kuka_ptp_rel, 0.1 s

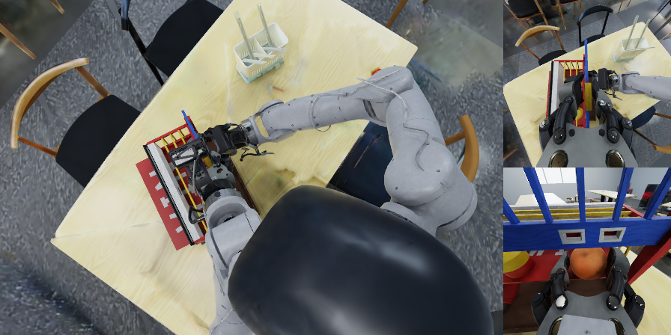R joints -47 -44 11 -77 -48 -17 -36, 442 -75 139, 50 87 -2, 87 -50 0, 68. L joints 66 -96 -42 -125 99 22 -85, 381 -78 338, 71 -40 -58, -45 -89 5, 14. Camera 196 -3 1179, 10 -13 -99, -80 -60 0

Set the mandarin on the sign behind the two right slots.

R: PTP_REL {A1 0.06, A2 -0.83, A3 -0.08, A4 0.87, A5 -0.13, A6 -0.06, A7 -0.17}
R: GRIP(63.1)
L: GRIP(5.1)
